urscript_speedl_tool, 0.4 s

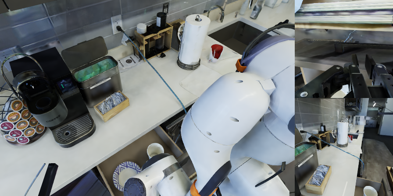R 61 832 184, 28 93 25, -82 37 -44, 19. Camera 1021, 0 77 63, 100 0 0

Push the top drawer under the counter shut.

speedl(in_tool([0.011, 0.033, 0.059, 0.08, -0.08, -0.12]), a=5)
rq_move(202)
